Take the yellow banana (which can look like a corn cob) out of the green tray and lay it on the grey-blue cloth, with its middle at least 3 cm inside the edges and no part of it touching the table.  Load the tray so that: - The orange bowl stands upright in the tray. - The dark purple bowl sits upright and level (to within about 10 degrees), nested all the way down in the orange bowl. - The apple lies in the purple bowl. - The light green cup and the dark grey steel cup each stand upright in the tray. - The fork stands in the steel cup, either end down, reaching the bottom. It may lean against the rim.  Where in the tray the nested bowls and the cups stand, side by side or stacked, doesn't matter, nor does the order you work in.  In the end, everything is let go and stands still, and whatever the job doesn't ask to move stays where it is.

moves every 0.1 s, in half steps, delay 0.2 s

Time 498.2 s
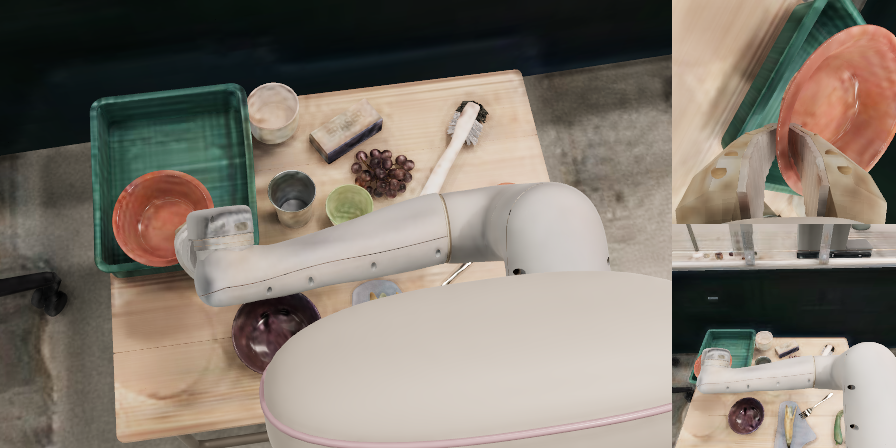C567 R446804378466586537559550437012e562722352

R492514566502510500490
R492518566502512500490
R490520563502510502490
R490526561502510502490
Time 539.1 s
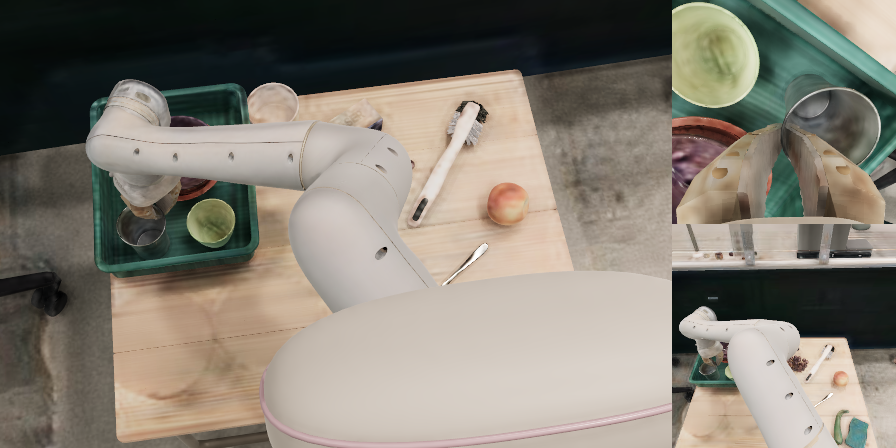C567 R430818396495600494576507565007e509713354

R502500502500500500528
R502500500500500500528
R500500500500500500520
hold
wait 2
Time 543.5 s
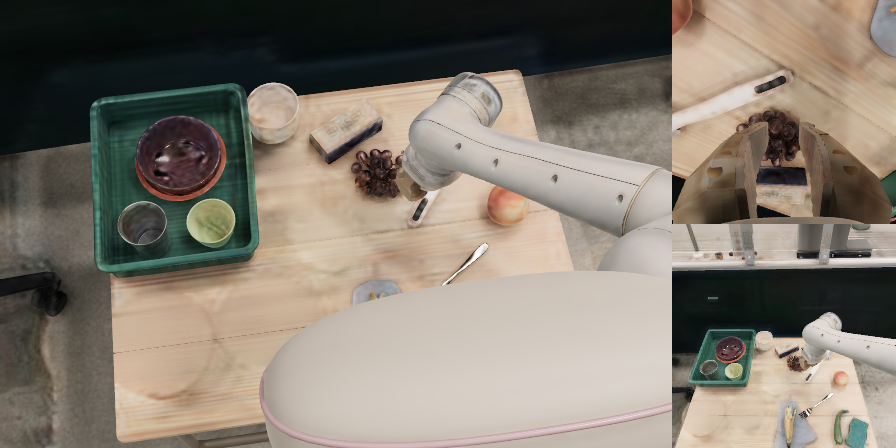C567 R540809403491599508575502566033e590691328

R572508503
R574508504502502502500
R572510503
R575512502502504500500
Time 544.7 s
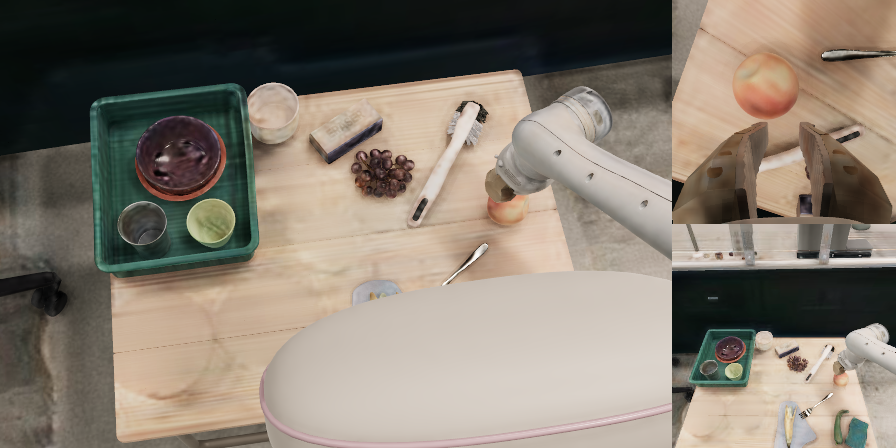C567 R574813405489599512575500566033e606695318

R514508500
R514508498
R512506500
R512506500
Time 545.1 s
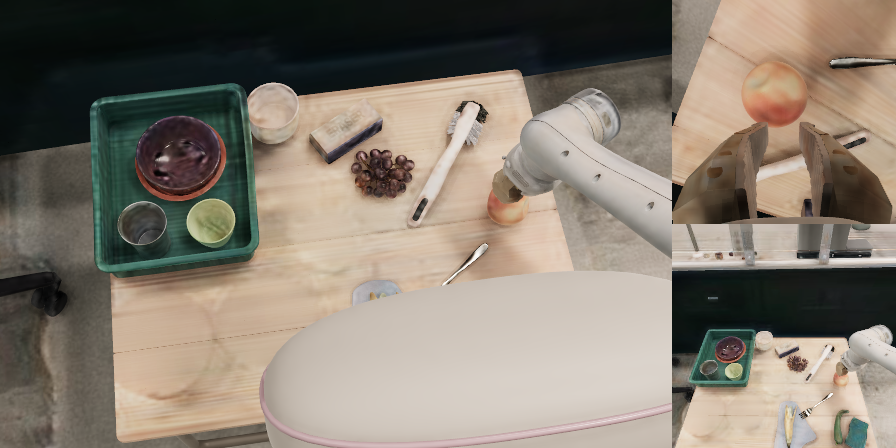C567 R577814405489599512576500565033e607696317

R510506500
R510506500
R510506500502500500500
R506504499
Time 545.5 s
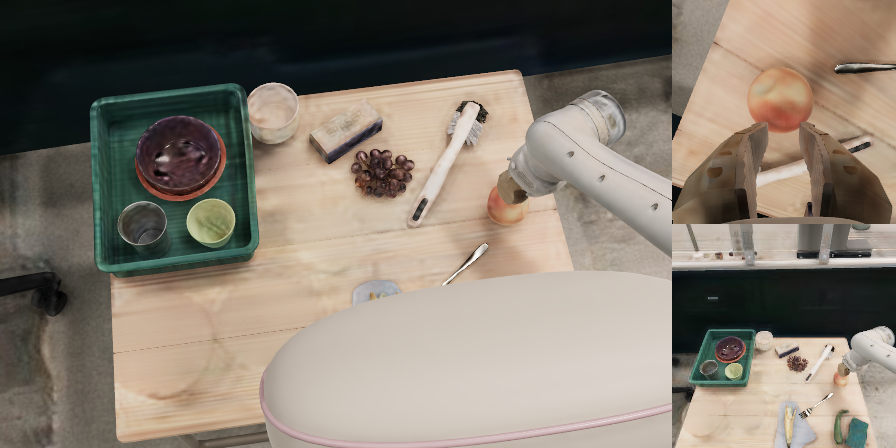C567 R579815405489599512576500565033e608697317

R503502496
hold
hold
hold
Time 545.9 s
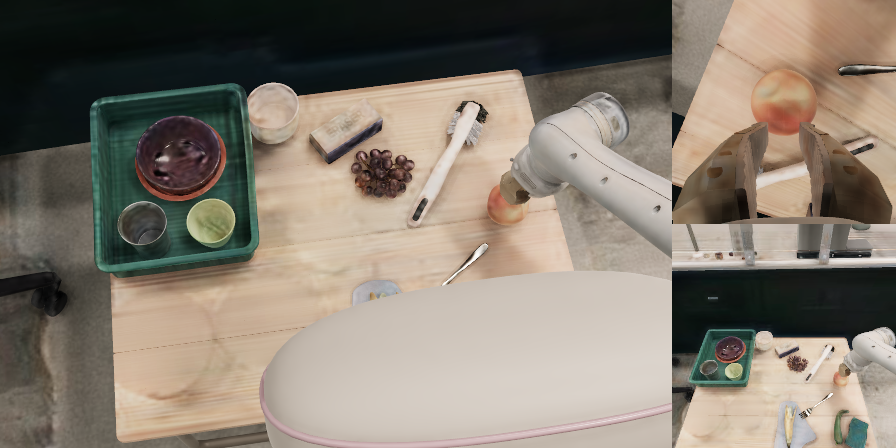C567 R579815405489599512576500565033e608697317

R498520502500502500540
R495540505500502500540
R493550503498500502540
R491544503498498502535
R493534505500498500523
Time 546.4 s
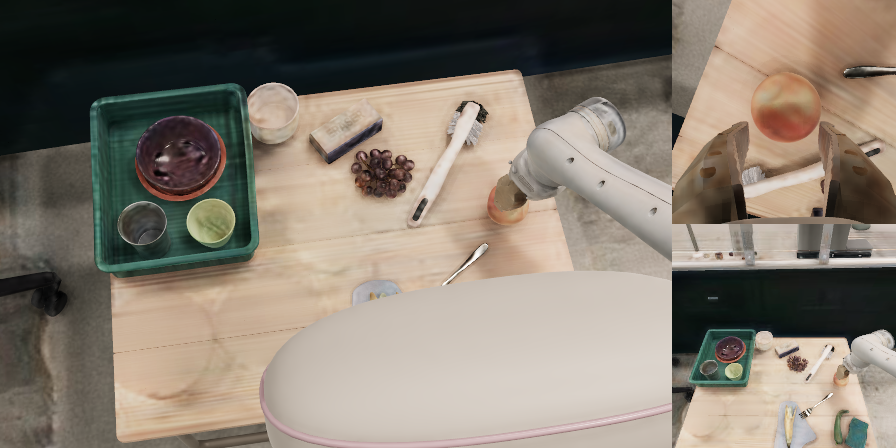C567 R579820406489599513576500565072e608699319

R495518503500500500509
R496514501
R495516503
R495518503
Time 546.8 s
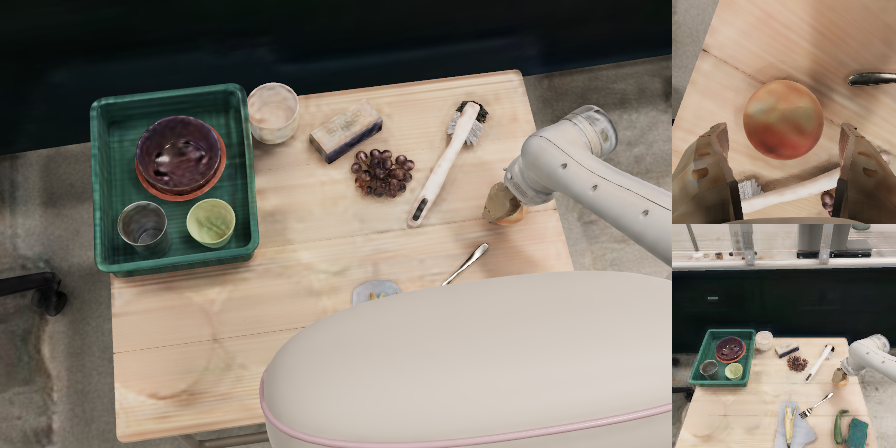C567 R579826406489599512576500565100e608702321

R495514503
R497512504
R497510504
R497510504
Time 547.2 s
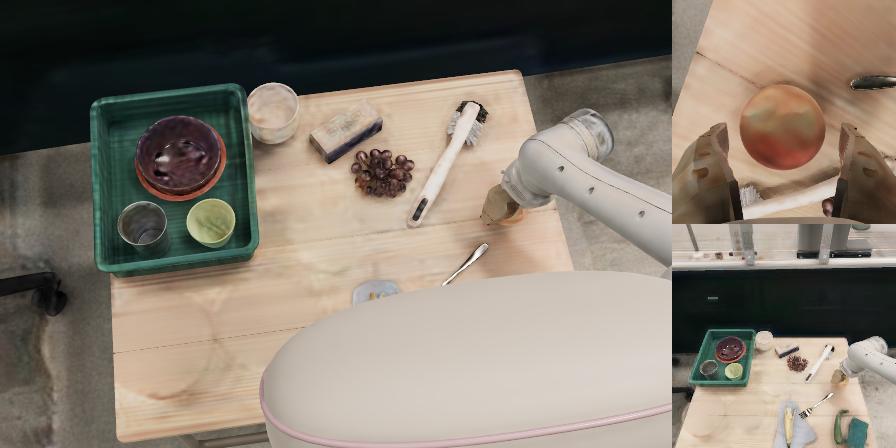C567 R578828406489599512576501565100e608704322

R495510503
R495508503
R498504502
hold
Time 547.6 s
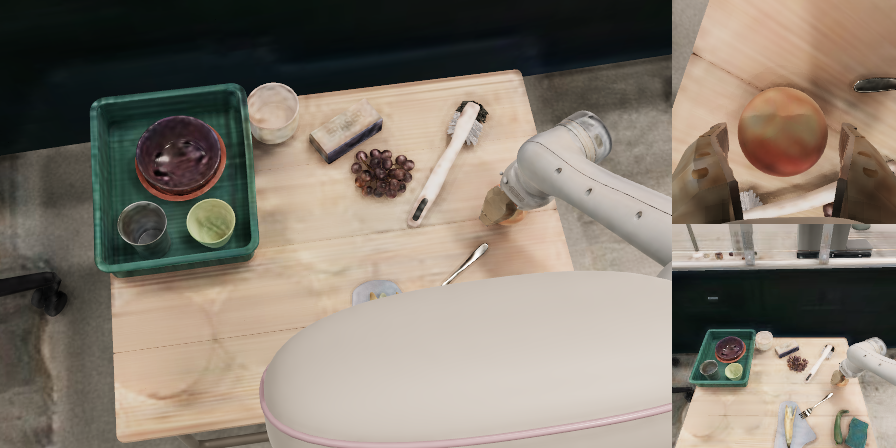C567 R578830406489599512576501565100e608705323

hold
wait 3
R498500502500500500460
R500500502500500500460
R500500502500500500460
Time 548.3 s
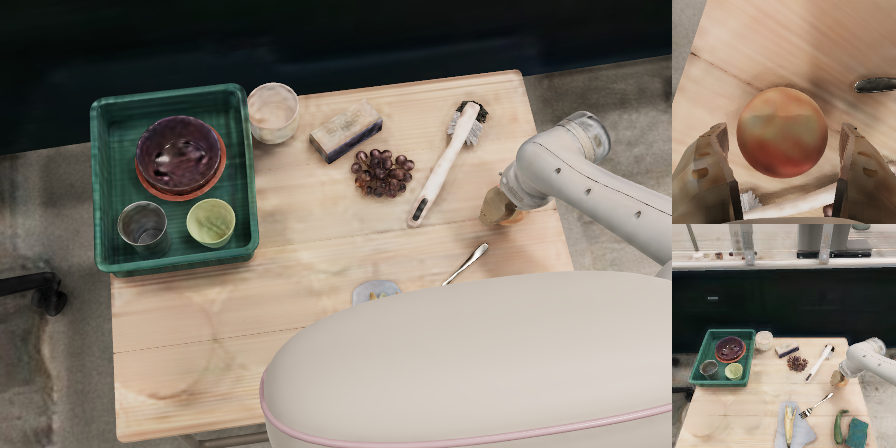C567 R578831406489599512576501565093e608705324

R500500500500500500460
R500500500500500500460
R500500500500500500460
hold
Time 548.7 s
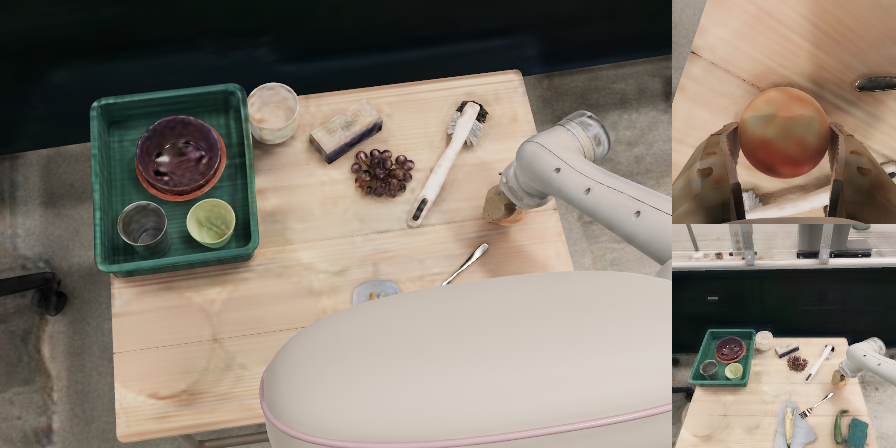C567 R578831407489599512576501565080e608705324

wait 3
R500482500
R500464500
R483448503
R469444505
R448452508
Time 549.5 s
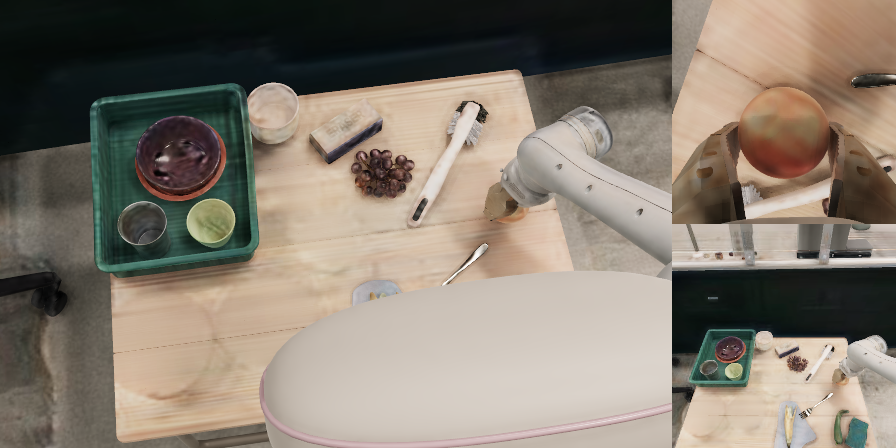C567 R578827407489599512576501565080e607703323

R436462510
R428470509
R426474509
R426478509
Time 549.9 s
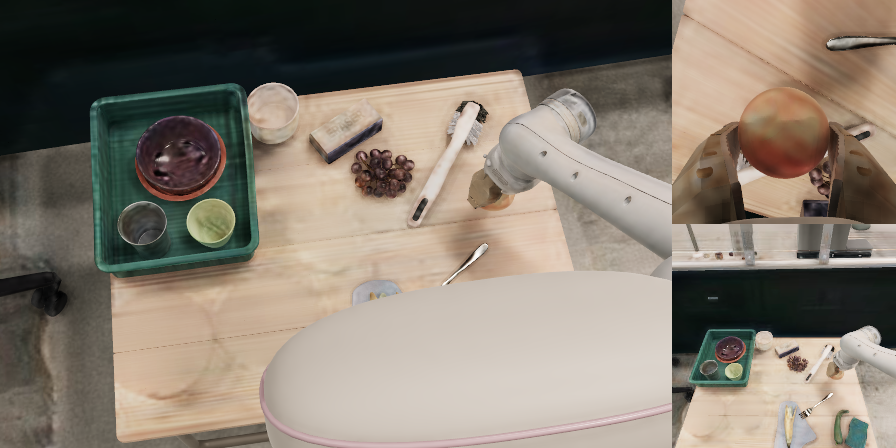C567 R567818408489599512577501564080e603698324

R426480509
R426482509
R426484509
R423484510
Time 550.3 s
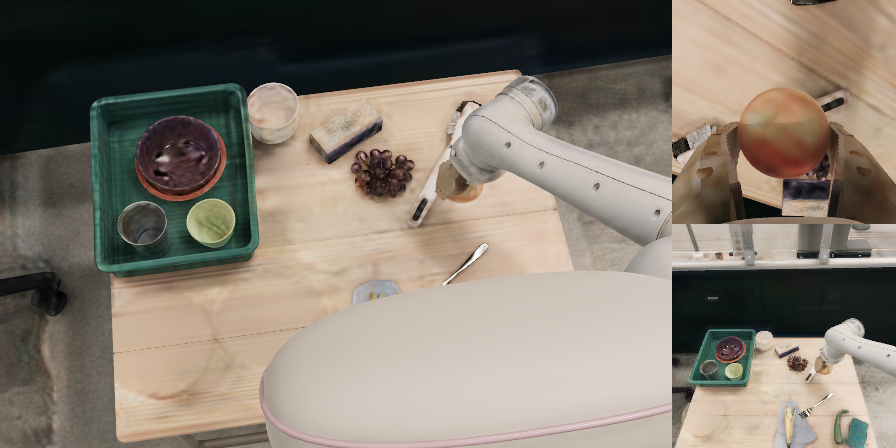C567 R554814410489599512577501564080e597697327

R423484510
R423484510
R423486510
R423486512
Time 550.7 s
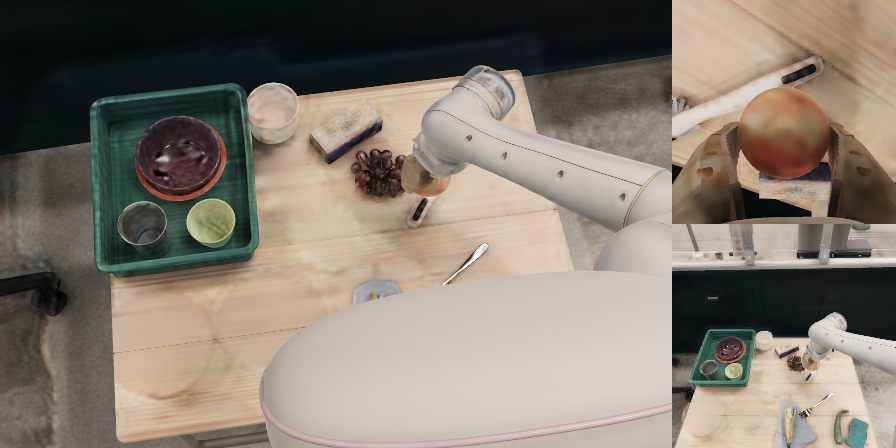C567 R538812412489599512577501564079e589696332

R423488510
R423490510
R423490510
R422492508
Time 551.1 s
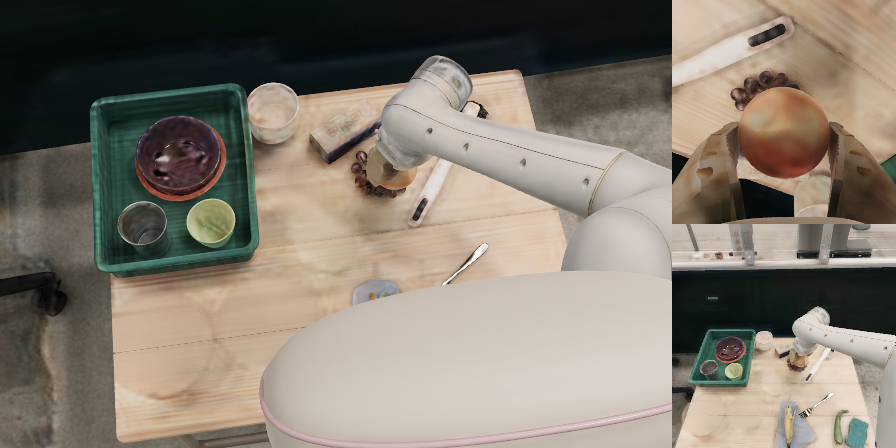C567 R526810414489599512577500564079e582696336

R424494508e461514526
R426494509e461516526
R424496508
R422496508
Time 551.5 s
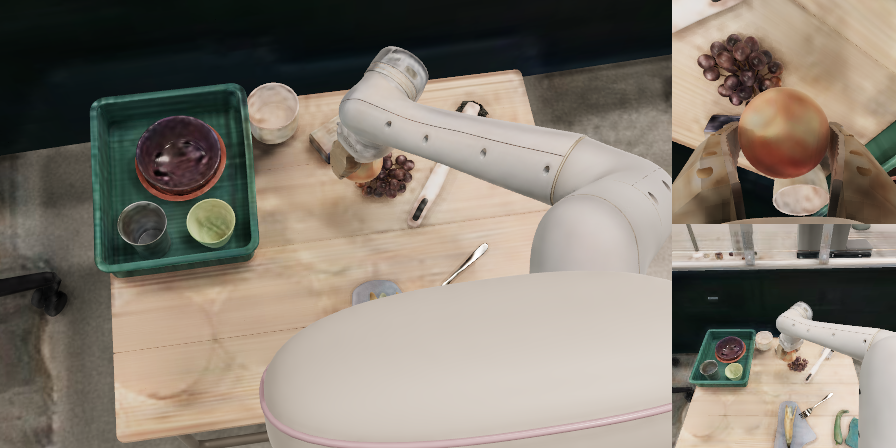C567 R512808416489599513577500564079e574697341

R424496508
R426498509
R426498509
R426498507
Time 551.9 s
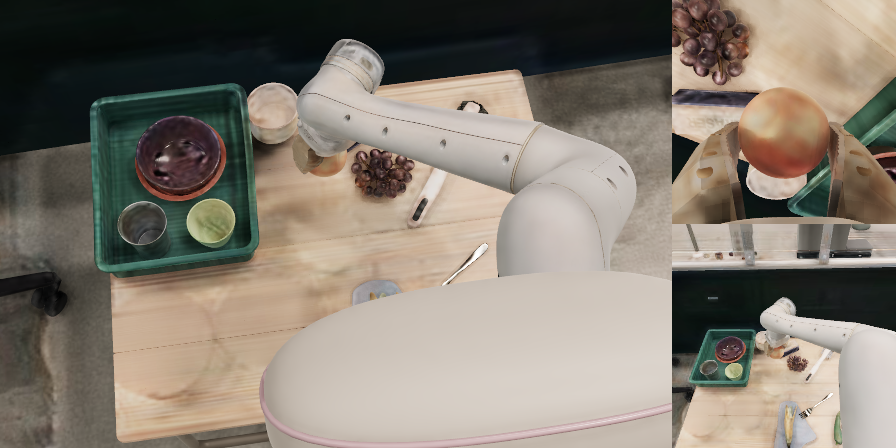C567 R497807418489599512576501564079e565700346

R426498507
R426498509
R426500509
R426502509
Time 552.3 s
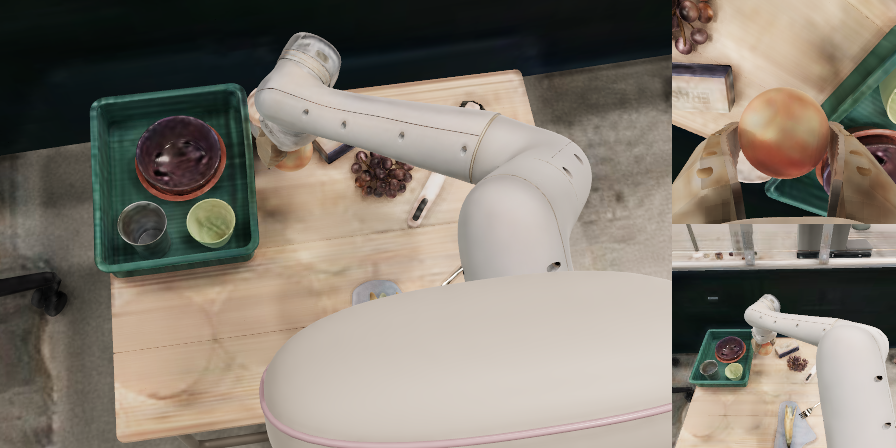C567 R482806420489599512576501564079e554702350

R426502507
R426502507
R426502507
R424502506
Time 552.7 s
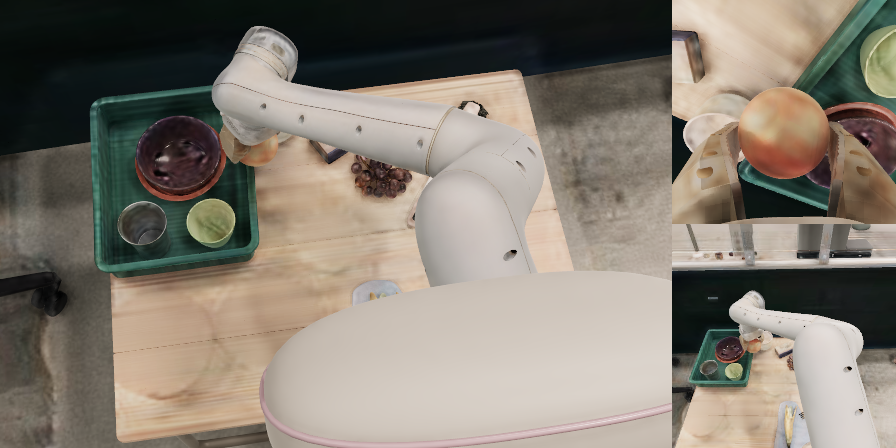C567 R468805422489599513576500565079e543705353

R424504504
R424506504
R430508505
R453506501
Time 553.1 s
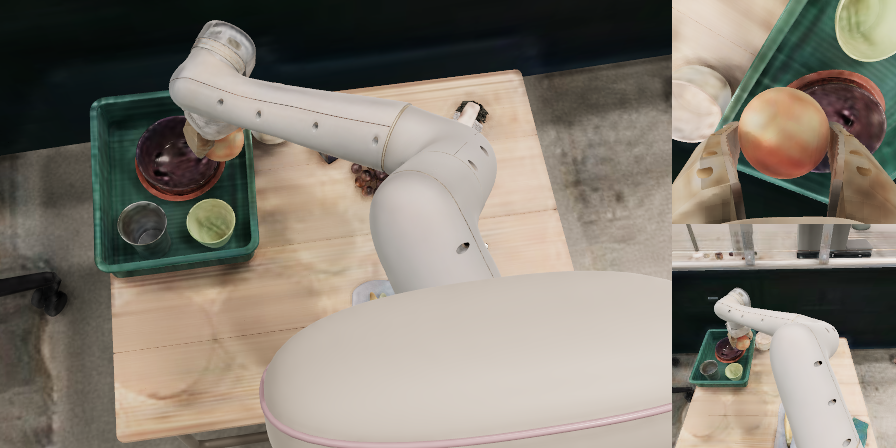C567 R454805424489599513576500565079e531709355

R462506500
R463504504
R461506502
R470508499
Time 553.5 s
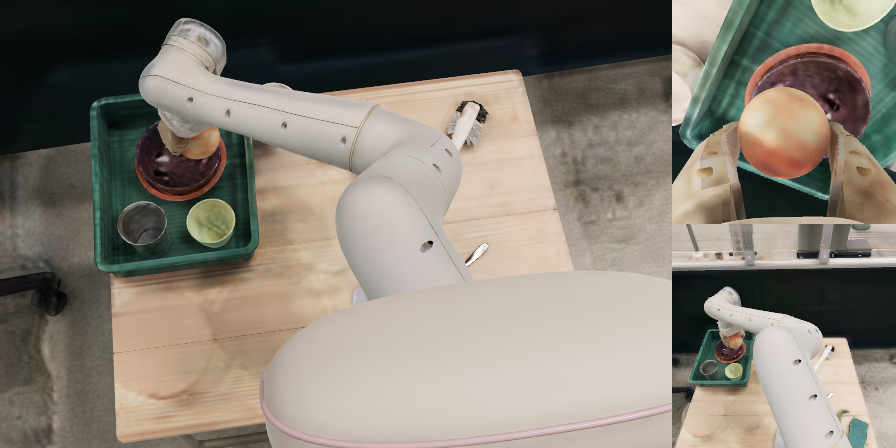C567 R444806425489599513576500565079e522713356

R484506499
R486506500
R486506502
R486506500
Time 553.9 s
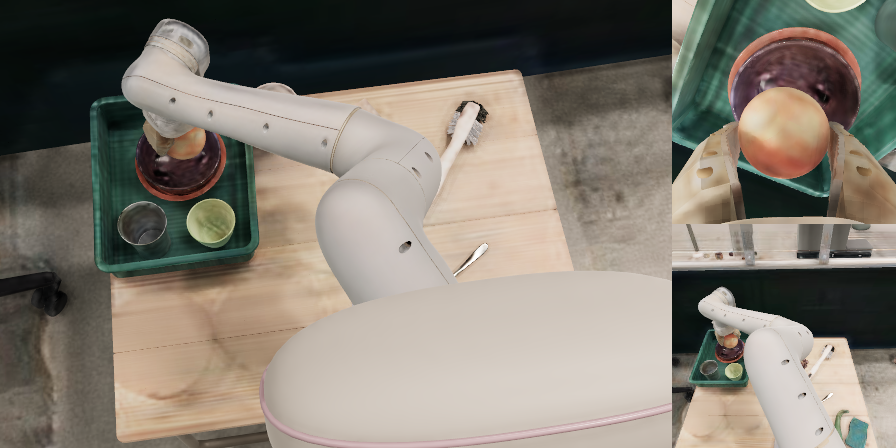C567 R439807426489599513576500565079e517716357

R488506498
R490506500
R490506500
R490506498
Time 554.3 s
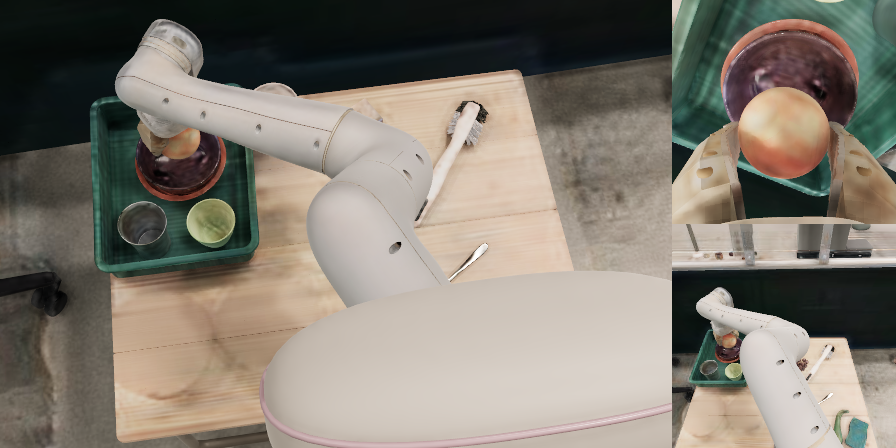C567 R436808426489599513576500565079e514717357

R492504499
R496502499
hold
hold
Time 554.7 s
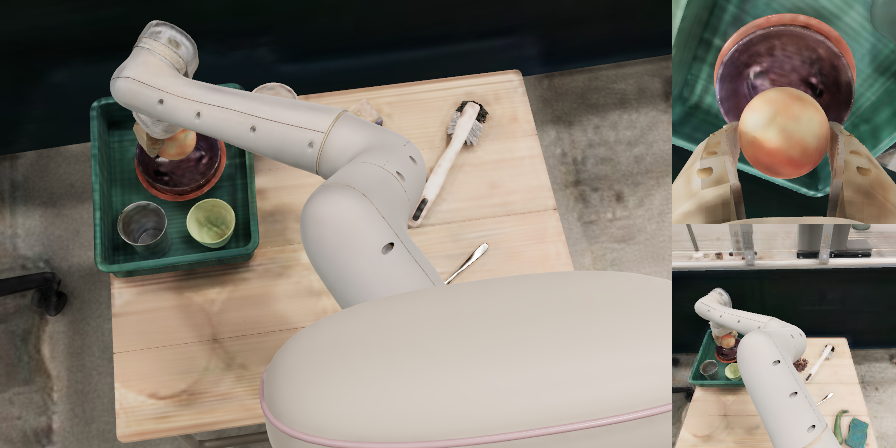C567 R435809426489599513576500565079e513719357

hold
R500524498
R500546498
R502554498
R504546499
R506536499
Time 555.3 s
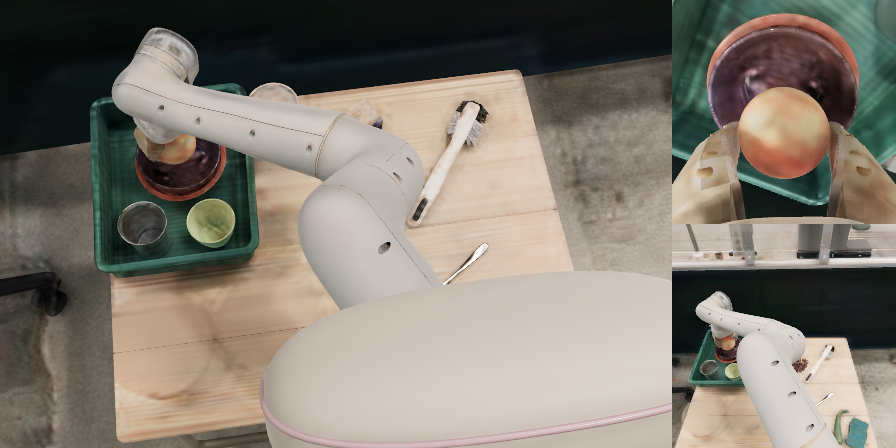C567 R434815426488599512576501565079e512721357

R506522499
R504518499
R502518500
R504520499
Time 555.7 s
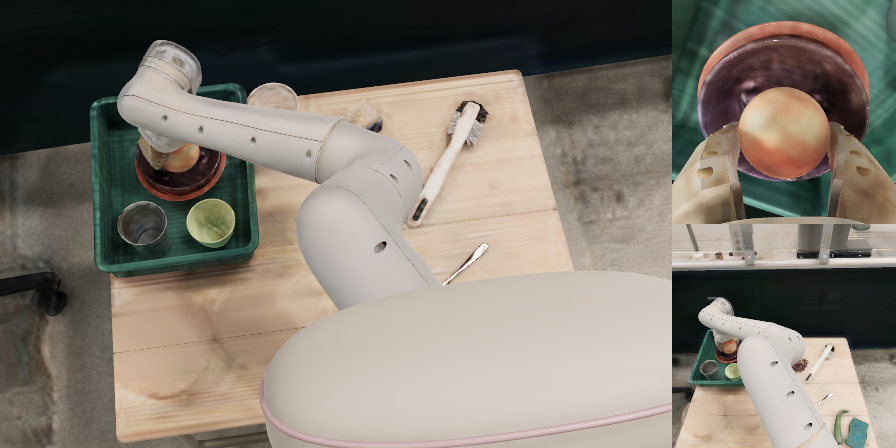C567 R435820426489599512576500565079e512724358

R504516501
R504514501
R502512500
R502512500
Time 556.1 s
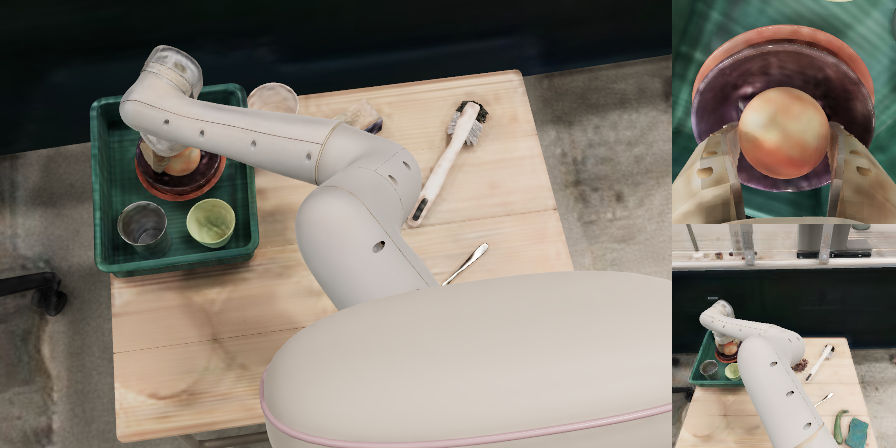C567 R435823426489599512576500565079e511725358

R504512501
R504508501
R504504501
hold
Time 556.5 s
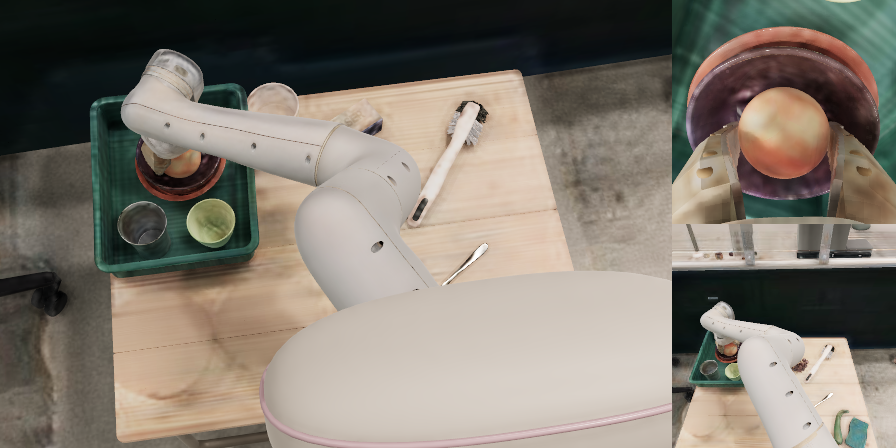C567 R435825426489599512576500565079e511726359

hold
hold
hold
hold
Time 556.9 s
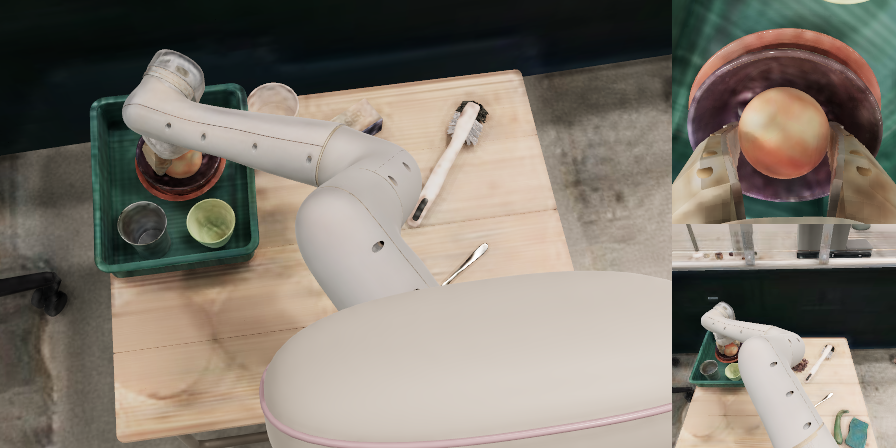C567 R435825426489599512576500565079e511726359

R500500500500500500514
R500500500500500500513
R500500500500500500510
hold
hold
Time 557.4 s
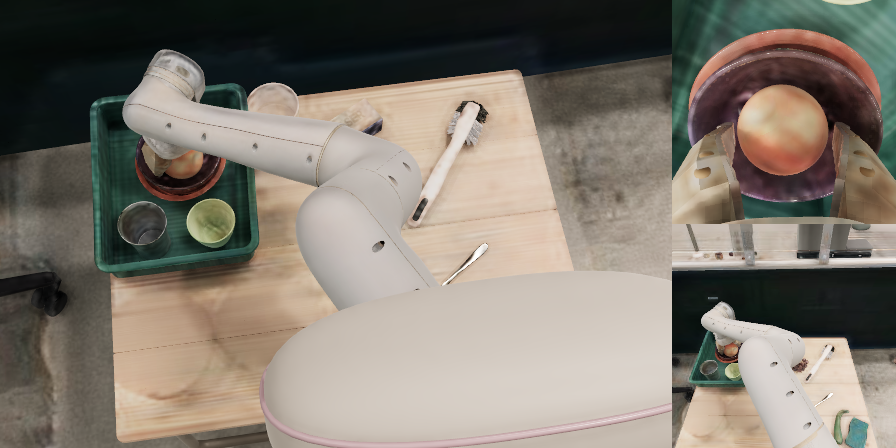C567 R435825426489599512576501565090e512726359

hold
R503480496
R505458495
R505436495
R507428493
R529446484495508505500
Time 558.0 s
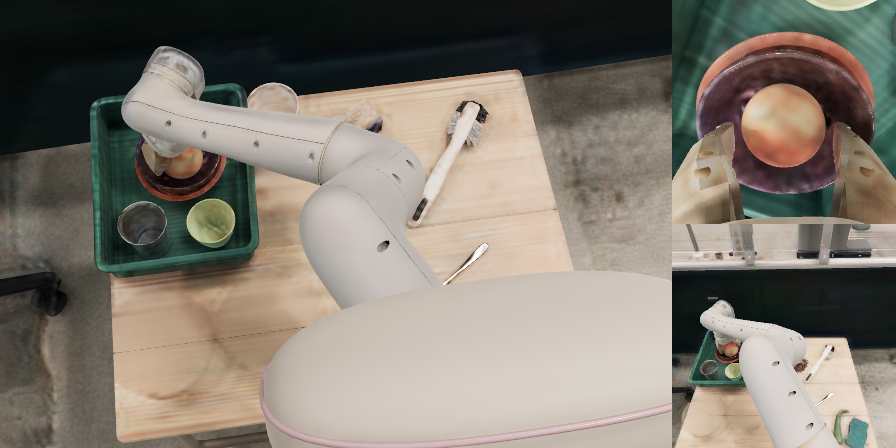C567 R436821425489599512576500565090e513723358

R550464478491516509500
R566480480487520508500
R568484480487522508500
R568490478487522508500
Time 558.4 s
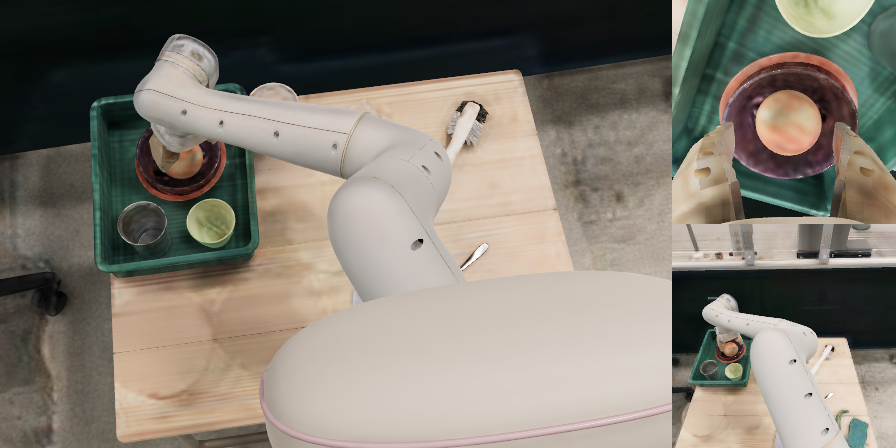C567 R443812421487599508581506559090e522716357

R568490478487522508500
R570492479487522508500
R569494476487522508500
R570494479485522506500
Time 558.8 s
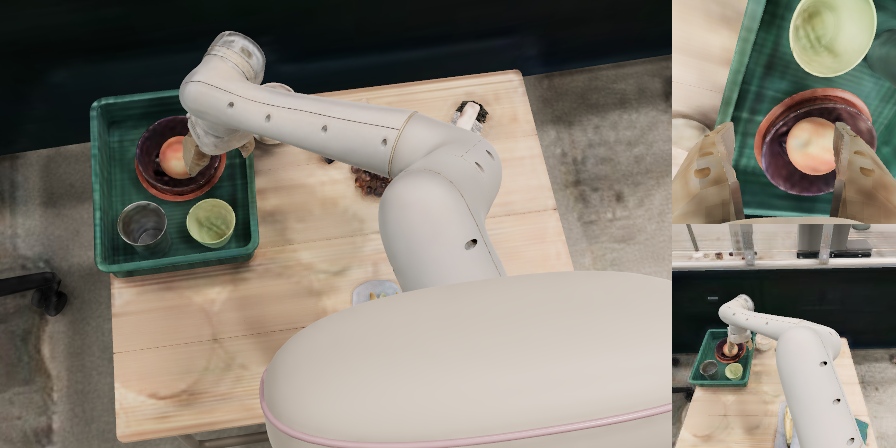C567 R456811416482598501588516544090e536713356

R568496478485520506500
R568498478485520506500
R569498476485522506500
R568498478485522506500
